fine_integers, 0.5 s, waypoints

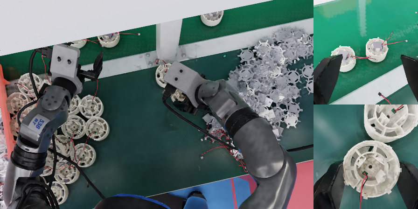R 338 -12 28, 13 44 -89, 95 -31 -2, 51. L 364 218 107, 89 -6 -45, -6 -100 1, 70. Camera 125 0 917, 19 4 -98, 23 -97 0
33814,-1212,2831,-22717,-16359,-5407,5141,36374,21776,10696,26393,-695,16324,7020

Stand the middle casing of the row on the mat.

20271,2924,5111,-16715,-21499,-3992,3914,36380,21774,10685,26392,-687,16320,7000
